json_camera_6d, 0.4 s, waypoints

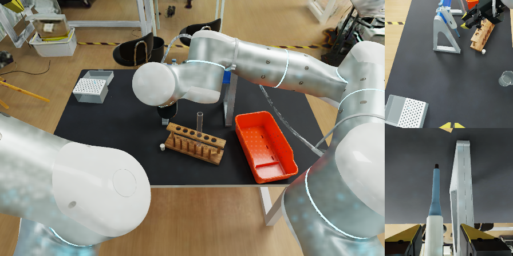R -80 -126 920, 3 -8 100, -100 -1 3, 37. L -461 -318 640, 29 52 81, 10 82 -56, 0. Camera 839, 1 -63 -77
{"right": {"position": [-0.080, -0.126, 0.920], "rotation": [-0.008, 0.997, 0.078, -1.000, -0.010, 0.026], "gripper": 0.037}, "left": {"position": [-0.461, -0.318, 0.640], "rotation": [0.951, -0.248, -0.187, 0.104, 0.820, -0.562], "gripper": 0.000}}

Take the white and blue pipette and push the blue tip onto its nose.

{"right": {"position": [-0.069, -0.141, 0.924], "rotation": [-0.025, 0.996, 0.084, -0.999, -0.026, 0.022], "gripper": 0.037}, "left": {"position": [-0.461, -0.318, 0.640], "rotation": [0.951, -0.247, -0.187, 0.103, 0.821, -0.562], "gripper": 0.000}}
